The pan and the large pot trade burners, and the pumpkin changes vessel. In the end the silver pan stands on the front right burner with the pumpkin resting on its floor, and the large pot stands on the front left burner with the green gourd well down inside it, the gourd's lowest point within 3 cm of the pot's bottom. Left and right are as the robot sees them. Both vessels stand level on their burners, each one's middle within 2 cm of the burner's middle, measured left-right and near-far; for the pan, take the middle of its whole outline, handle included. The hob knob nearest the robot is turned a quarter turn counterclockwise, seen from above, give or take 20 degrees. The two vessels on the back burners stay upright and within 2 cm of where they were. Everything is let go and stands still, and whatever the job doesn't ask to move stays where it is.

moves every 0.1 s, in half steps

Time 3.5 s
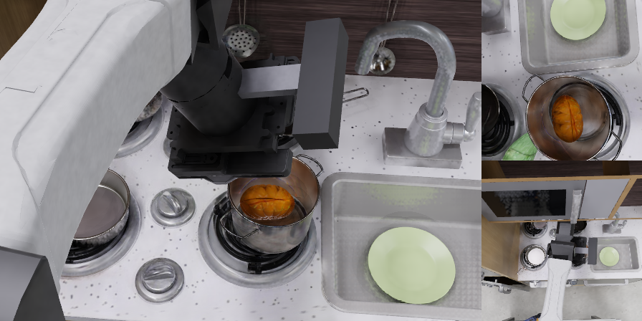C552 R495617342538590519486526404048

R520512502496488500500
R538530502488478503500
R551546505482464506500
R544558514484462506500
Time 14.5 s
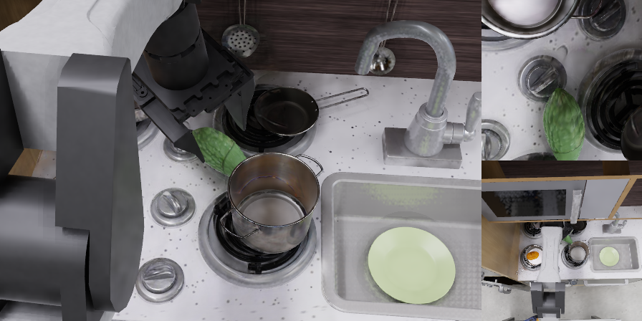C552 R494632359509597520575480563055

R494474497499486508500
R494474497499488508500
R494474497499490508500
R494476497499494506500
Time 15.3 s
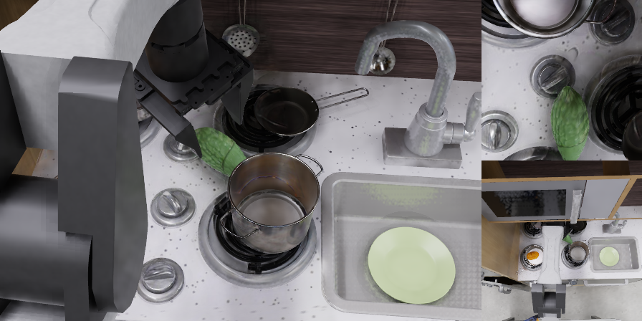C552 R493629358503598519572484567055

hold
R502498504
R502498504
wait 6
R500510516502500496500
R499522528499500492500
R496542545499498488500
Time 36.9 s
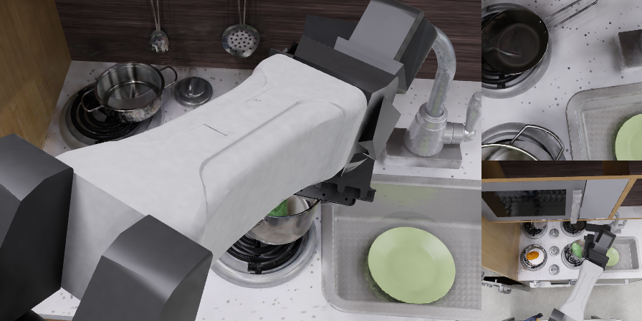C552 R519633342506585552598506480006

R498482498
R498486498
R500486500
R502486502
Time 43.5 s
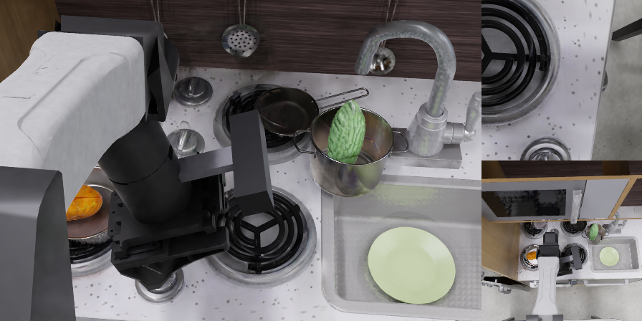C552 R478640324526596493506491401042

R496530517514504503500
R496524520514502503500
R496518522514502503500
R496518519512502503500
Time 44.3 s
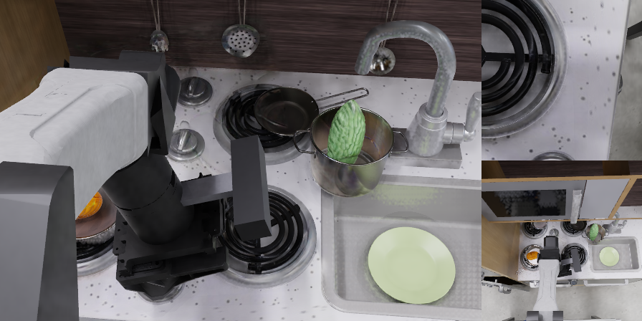C552 R478647326526596497505496400042

R495498507
R494496505
R496496502
R496496502
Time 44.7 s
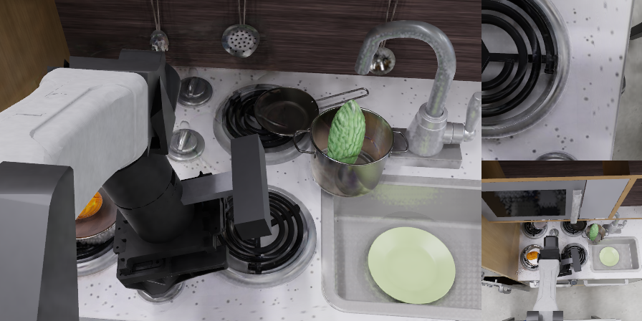C552 R478647326527596498505497400042

R496496502
hold
hold
hold
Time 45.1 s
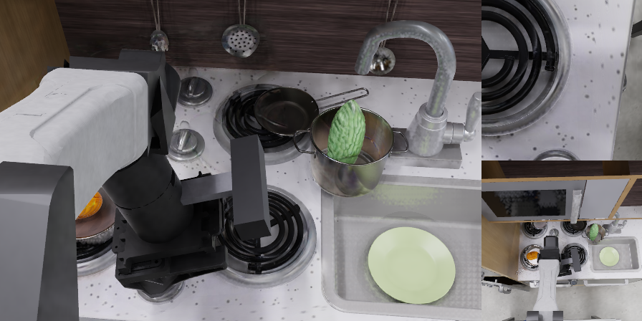C552 R477647326525597498505497400042

hold
R502498500500500498464
R502498500500500498464
R502498500500500498478
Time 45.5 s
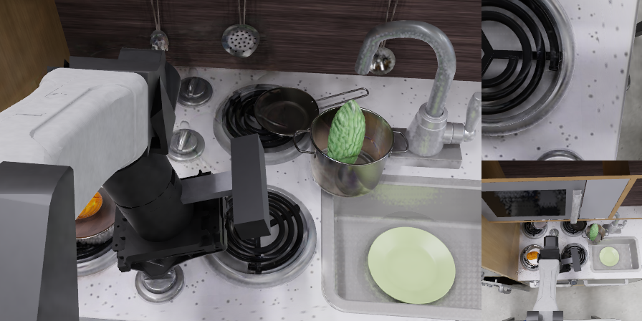C552 R477647327525597499504498400006

R500498496
R499498494
R499498494
R499498494
R499498494498488500500
R499498494498478500500
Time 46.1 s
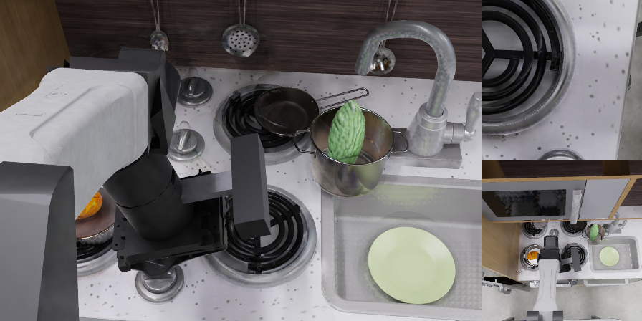C552 R477647327525597500505498400006

R500498496498458500506
R500498496498442500500
R500498496498426500500
R500500496500416500500
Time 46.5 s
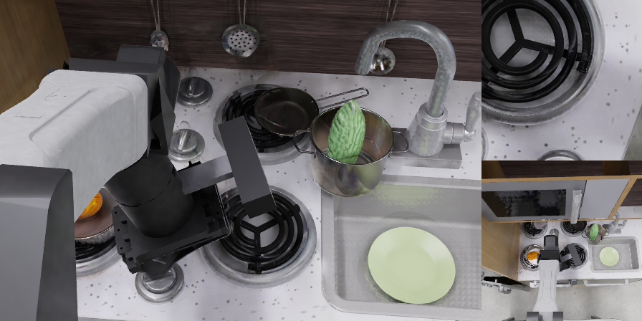C552 R477647327524597504525497403006

R500500496500410500500
R500500496500408500500
R500498496500406500500
R500498496500404500500
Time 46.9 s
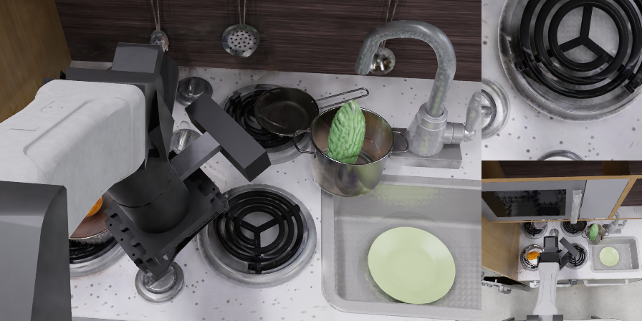C552 R477647327520597514566498425006

R502500496500404500500
R502498496500404500500
R502498496500404502500
R502498496500404502500
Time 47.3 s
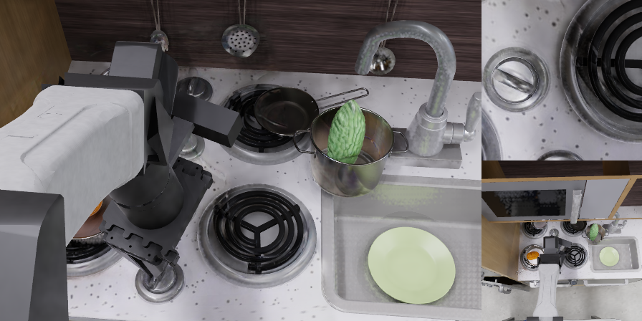C552 R478647327511597520592498460006

R500498496500412502500
R500498496502420504500
R500498496502436504500
R500498496502448504500
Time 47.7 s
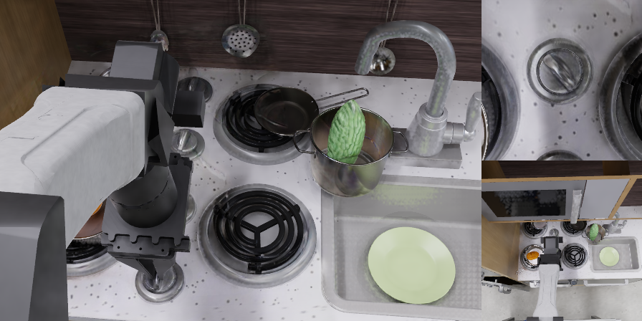C552 R478647327503598522600498495006

R500498496502466504500
R500498496502480504500
R498498496502488504500
R498498496502492504500
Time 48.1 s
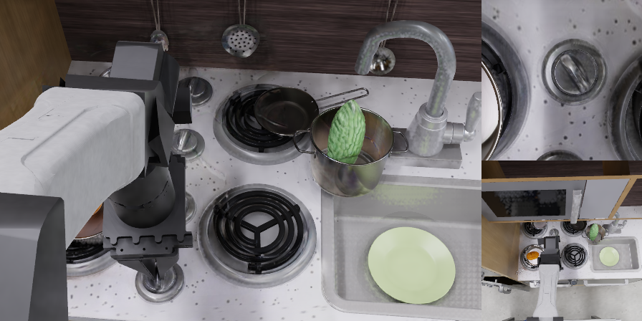C552 R478647327501598522600498504006

R500498496502494504500
R500498496
R498500496
hold
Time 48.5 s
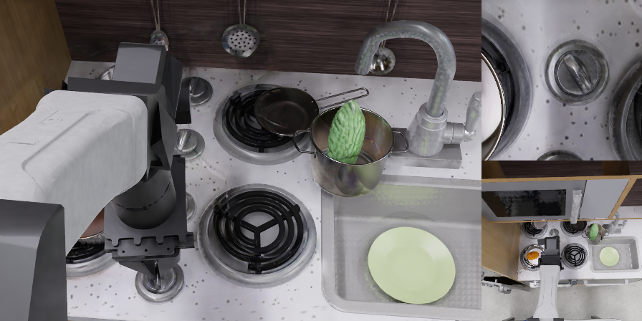C552 R478647327499597523600500506006

hold
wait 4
R500494496
R500490496
R500488496498502500519
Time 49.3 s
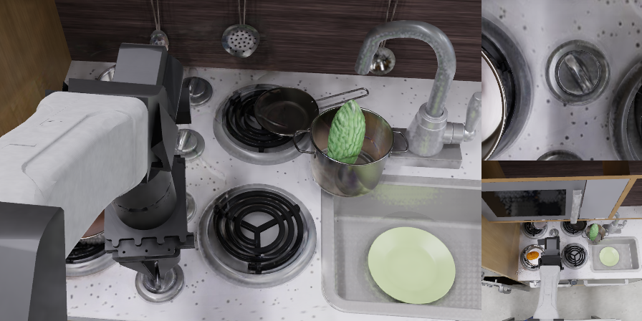C552 R478647327498597523600500507009

R500488498498502500519
R500472500500502500513
R503460508
R498432516506506499500
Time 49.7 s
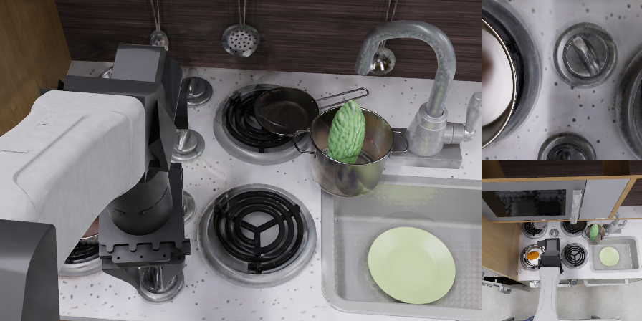C552 R476644324496598520600502507024

R491406529510510499500
R470404539517522504500
R451416537521534510500
R442438528517536512500
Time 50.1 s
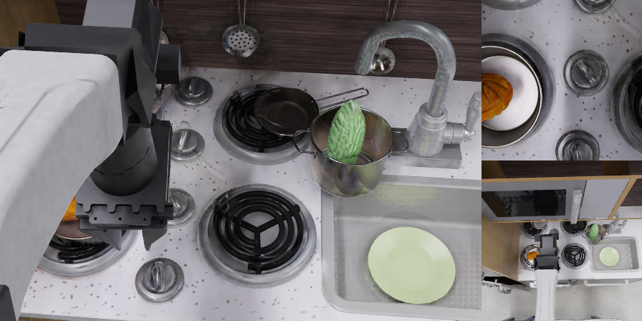C552 R472631327495596528600505499024

R444450528516538515500
R463460530513532511500
R475464533513526507500
R487472529510518503500
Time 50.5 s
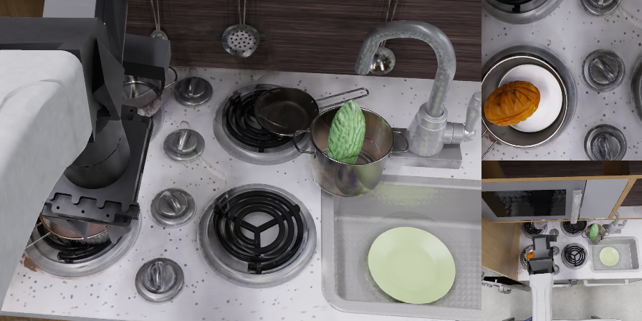C552 R466628328493595532599511487024

R493476529510512501500
R497480526510510499500
R499480526510506497500
R499480526510506497500
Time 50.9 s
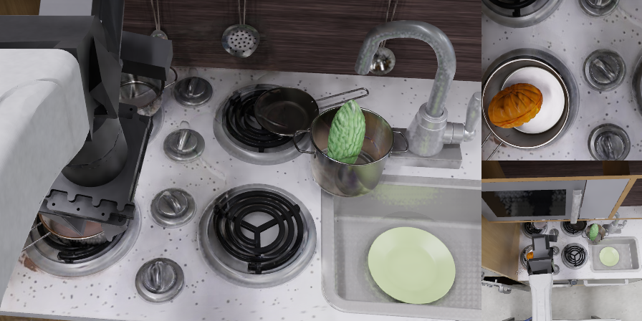C552 R465627328493594532598512485024

R499482526508504497500
R502484524508504497500
R506492518506504495500
R505502510
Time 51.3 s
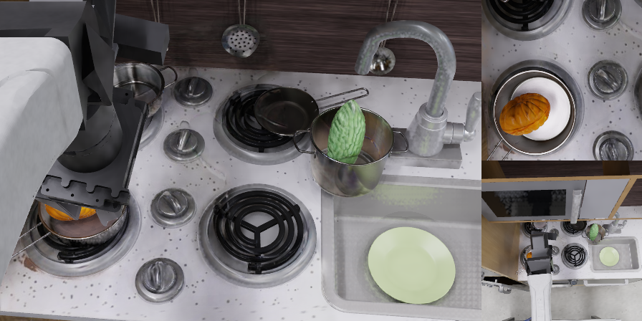C552 R465624330493593536598513484024

R505504508
R505504506
R505504506
R503504506
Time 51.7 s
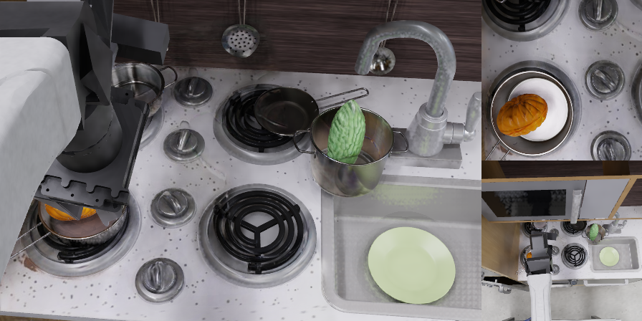C552 R465624330495593536598512483024

R503504506
R501504506
R500504504
R500504504
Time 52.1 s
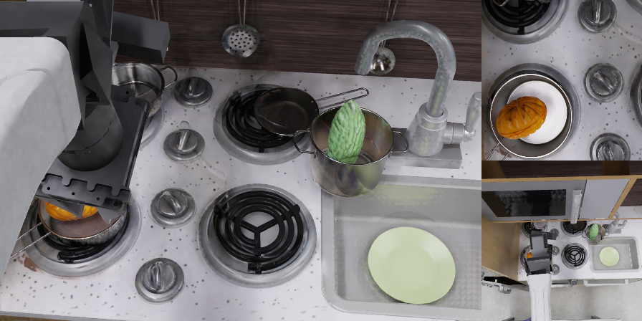C552 R465624331495593537598512483024

R500504502
hold
hold
hold
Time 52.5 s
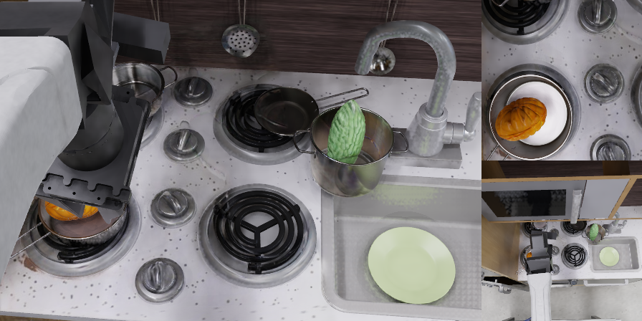C552 R465625331495593536598512483024

hold
R503512512
R508522523
R515544547
R520558562
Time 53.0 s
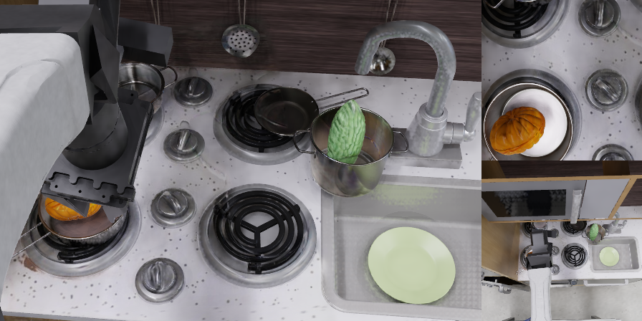C552 R465630335495594534598511483024

R520562562
R517556555506496501500
R508544539508496501500
R503544526506496501500
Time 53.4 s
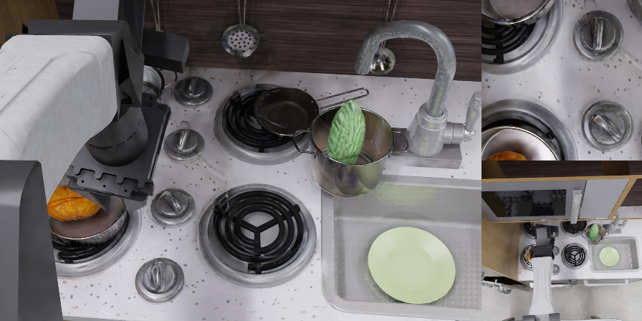C552 R468639343496593535598511482024

R501542510
R500546496
R501536490
R501526488
